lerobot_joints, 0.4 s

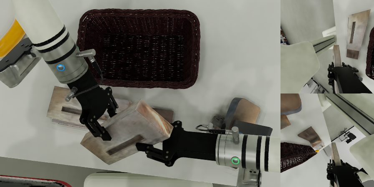R joints -9 87 -106 -89 -55 -78 -77, 179 -100 214, 10 97 -23, -82 21 53, 28. L joints -86 -100 140 42 -127 -94 -129, 206 -27 223, -60 -29 -75, 80 -23 -55, 41. Camera 134 -200 850, 21 17 -96, 3 -98 -17
{"right_j1.pos": -8.6, "right_j2.pos": 87.3, "right_j3.pos": -106.2, "right_j4.pos": -88.9, "right_j5.pos": -55.0, "right_j6.pos": -78.4, "right_j7.pos": -76.6, "right_grip.pos": 47, "left_j1.pos": -86.4, "left_j2.pos": -99.9, "left_j3.pos": 140.3, "left_j4.pos": 41.8, "left_j5.pos": -126.7, "left_j6.pos": -94.2, "left_j7.pos": -128.8, "left_grip.pos": 70}

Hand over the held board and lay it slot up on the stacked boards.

{"right_j1.pos": -8.7, "right_j2.pos": 87.9, "right_j3.pos": -106.5, "right_j4.pos": -88.3, "right_j5.pos": -54.8, "right_j6.pos": -78.4, "right_j7.pos": -76.6, "right_grip.pos": 0, "left_j1.pos": -87.1, "left_j2.pos": -97.7, "left_j3.pos": 139.6, "left_j4.pos": 39.4, "left_j5.pos": -127.3, "left_j6.pos": -97.9, "left_j7.pos": -127.2, "left_grip.pos": 70}
